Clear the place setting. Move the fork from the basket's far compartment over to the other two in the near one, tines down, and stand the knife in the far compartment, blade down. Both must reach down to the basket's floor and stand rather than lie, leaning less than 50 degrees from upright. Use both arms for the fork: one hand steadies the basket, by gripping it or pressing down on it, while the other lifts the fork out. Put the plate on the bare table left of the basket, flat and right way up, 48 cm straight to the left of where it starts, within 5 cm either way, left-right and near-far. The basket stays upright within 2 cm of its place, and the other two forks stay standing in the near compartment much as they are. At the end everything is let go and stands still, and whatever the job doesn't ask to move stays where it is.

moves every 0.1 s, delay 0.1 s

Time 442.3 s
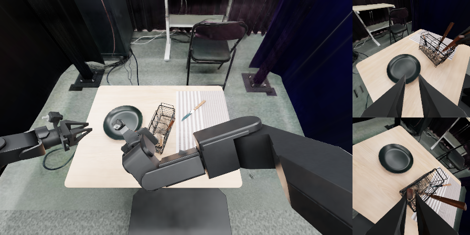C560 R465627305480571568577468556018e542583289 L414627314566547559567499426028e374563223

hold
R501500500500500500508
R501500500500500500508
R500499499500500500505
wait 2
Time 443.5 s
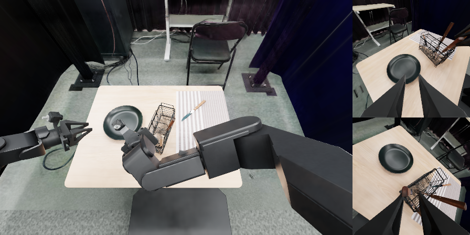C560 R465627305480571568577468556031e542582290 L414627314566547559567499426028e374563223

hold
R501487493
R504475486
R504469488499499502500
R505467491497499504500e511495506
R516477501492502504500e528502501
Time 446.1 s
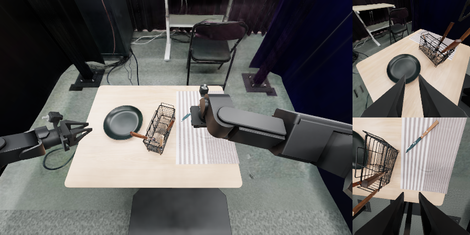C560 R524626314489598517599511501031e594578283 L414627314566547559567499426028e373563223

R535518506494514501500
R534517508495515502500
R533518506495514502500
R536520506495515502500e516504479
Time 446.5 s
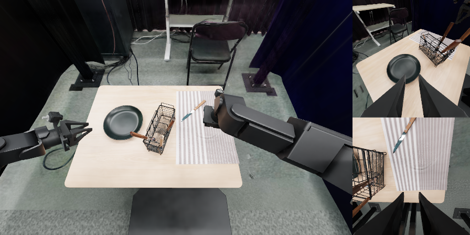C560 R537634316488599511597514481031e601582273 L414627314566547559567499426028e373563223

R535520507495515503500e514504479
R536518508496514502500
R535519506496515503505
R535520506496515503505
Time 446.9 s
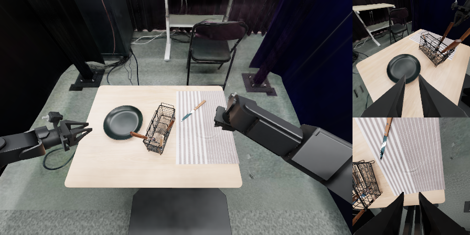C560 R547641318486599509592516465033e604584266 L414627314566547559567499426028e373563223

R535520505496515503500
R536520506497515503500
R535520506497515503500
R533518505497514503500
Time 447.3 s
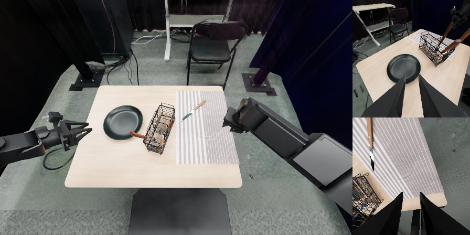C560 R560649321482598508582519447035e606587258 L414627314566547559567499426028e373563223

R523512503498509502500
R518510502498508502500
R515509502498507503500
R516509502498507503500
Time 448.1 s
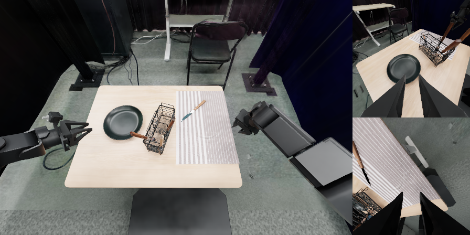C560 R570655323479597508573521435035e607589254 L414627314566547559567499426028e373563223

R508505500499504502500
R509505501499504502500
R507504500499503501500
R504502500
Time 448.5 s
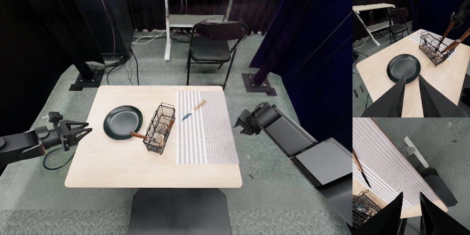C560 R572656323478597508571521433035e607589253 L414627314566547559567499426028e373563223

hold
hold
hold
hold
hold
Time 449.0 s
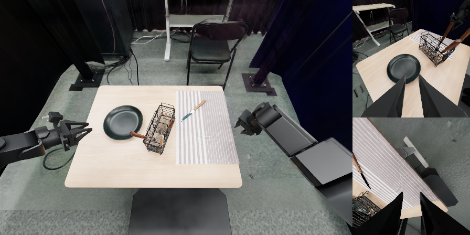C560 R573657323478597508570522432035e606589253 L414627314566547559567499426028e373563223

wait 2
B501505500
B502509500
B502514499
B502518499
B502520499
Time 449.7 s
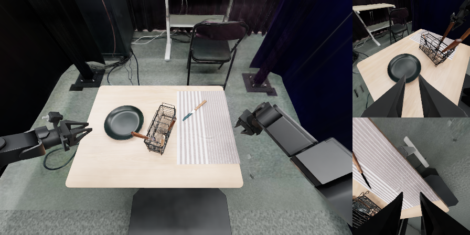C560 R571654322478597508570522432035e605586252 L413625313566547559567499425028e371560223

B502520499
B502520499
B502520499
B502520499
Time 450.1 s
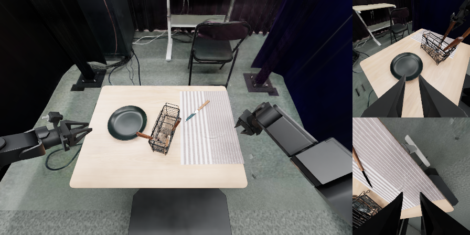C559 R575652325478597508570522432035e609584255 L416623315566547559567499426028e375558224

B502520498
B502520498
B502520499
B502520499
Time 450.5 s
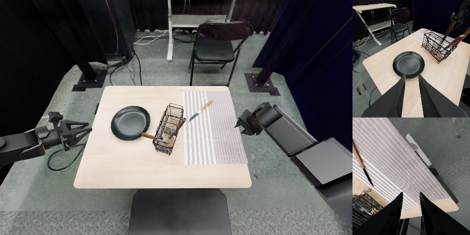C560 R574654323478597508570522432035e608586253 L415625313566547559567499426028e374560223

B502520499
B502520499
B502520499
B502520498
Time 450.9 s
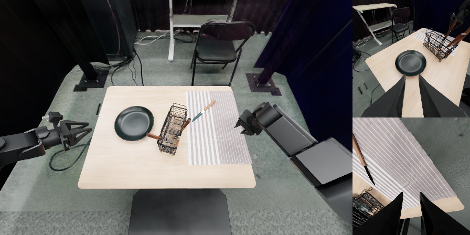C560 R572659323478597508571522433035e606591254 L413630312565547559567499426028e373565222

B502520498
B502520499
B502520499
B502520499
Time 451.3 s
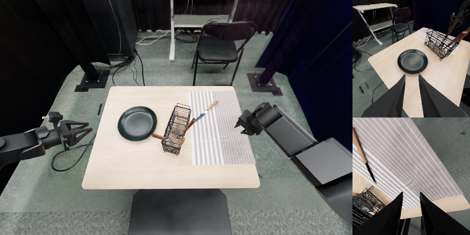C560 R571656322478597508571522433035e605589252 L412627311566547559567499426028e372563221

B502520499
B502520499
B507515499
B512510499
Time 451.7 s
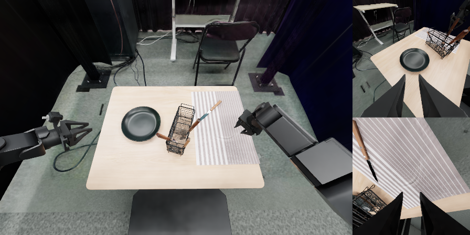C560 R574655323478597508571522433035e609588255 L416626313565547559568499426028e376562222

B516506499
B520503499
B521502500
B521502500
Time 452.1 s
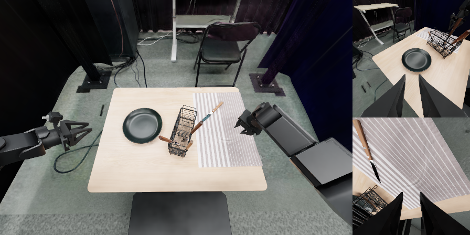C560 R573655326477597508571522433035e608588256 L415626315565547560568499426028e375561224

B521502500
B520502500
B520502500
B520502500
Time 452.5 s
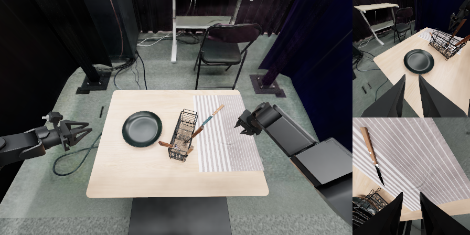C560 R576654324478597508570522432035e609586254 L417624316566547558566499425028e376560226

B520502500
B521502500
B521502500
B521502500
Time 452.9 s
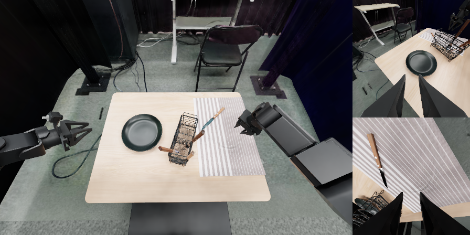C560 R575657324478597508571522433035e609590255 L416628314566547559567499426028e376564224

B521502500
B521502500
B520502499
B520502500
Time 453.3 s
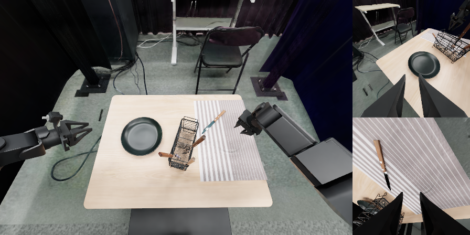C560 R571656327478597508570522432035e605588257 L413627317566547559567499426028e372562227

B520502500
B520502500
B521502500
B521502500
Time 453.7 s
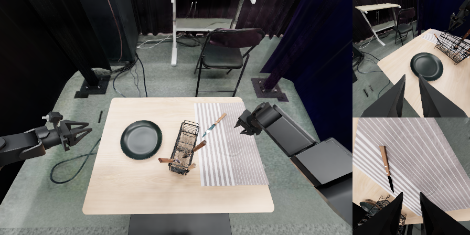C561 R572655321478597508569522431035e605587251 L414626314567547558566499424028e372561225

B521502500
B521502500
B520502500
B520502500
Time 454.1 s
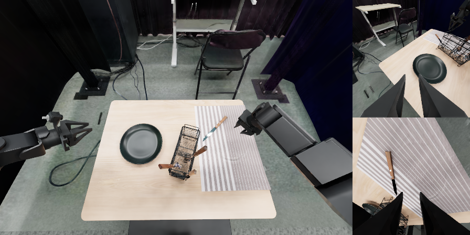C560 R574655323478597508571522433035e608587254 L415626313566547559567499426028e375561222

B520502500
B520502500
B521502500
B521502500
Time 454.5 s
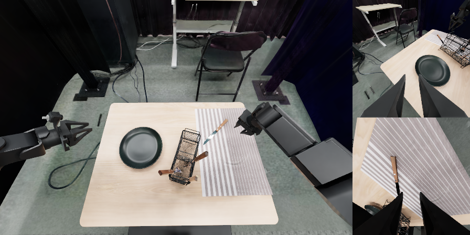C560 R573656322478597508570522432035e607589252 L415627312566547559567499426028e374563222

B521501500
B521501500
B520502500
B520502500
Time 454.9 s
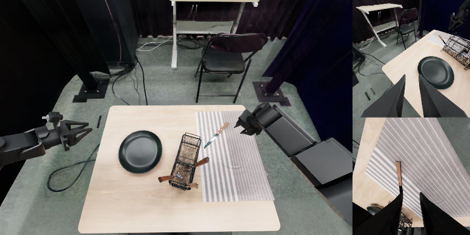C560 R577657319477597508571522433035e612590250 L419628308565547560568499426028e379564217

B520502500
B520502500
B521502500
B521502500
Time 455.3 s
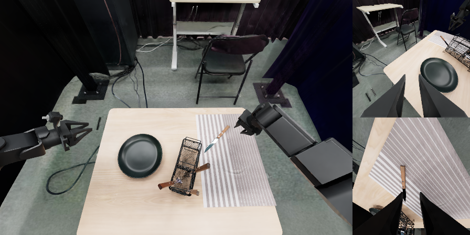C560 R578657322478597508570522432035e612589252 L419628313566547559567499426028e378563222

B521502500
B521502500
B516502500
B510501500
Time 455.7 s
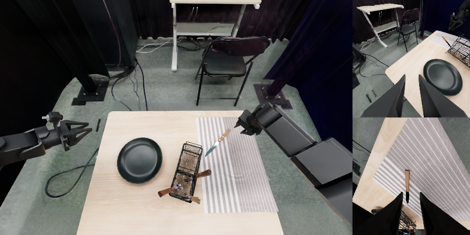C560 R574657323477597507571522433035e609589253 L416628311565547560568499427028e377563219

B506501500
hold
hold
hold
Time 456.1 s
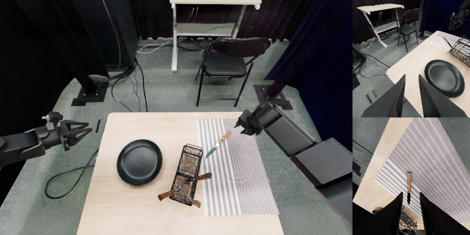C560 R577652325477597507570522432035e610584257 L419623315566547559567499426028e378558225

hold
R498503500497501501500
R495507501494501501500
R490517504488501501500
R484522506485500501500
R489517505489500500500
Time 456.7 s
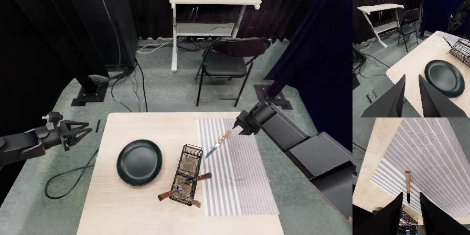C560 R573658326475597493570513429035e607584263 L419623315566547559567499426028e378558225

R494516502491501499500
R496517500491501499500
R498516502491501499500
R494511502494500500500
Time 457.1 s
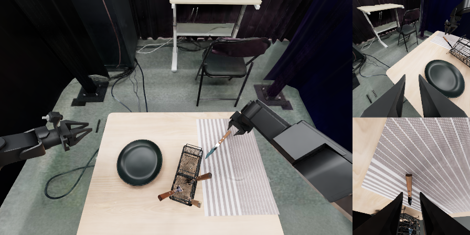C560 R571664326476596483570505428035e601583271 L419623315566547559567499426028e378558225

R497509501
R500508500
R500508500
R498507502
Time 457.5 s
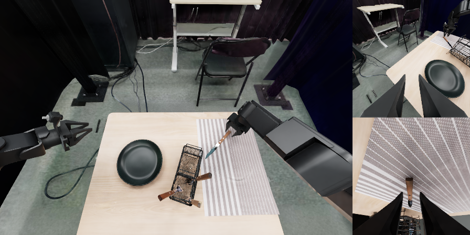C560 R571667326476595481570503428035e598583273 L419623315566547559567499426028e378558225

R498504503
R498503503
R499504503
R498502502
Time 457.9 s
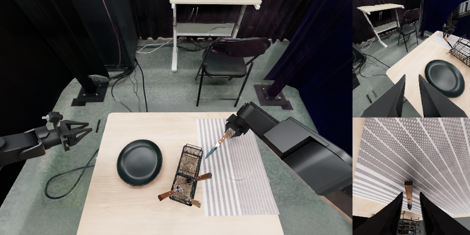C560 R571669326476595481570503429035e597583274 L419623315566547559567499426028e378558225

R498500502
R498498503
R498498503
R498498504
R498498503
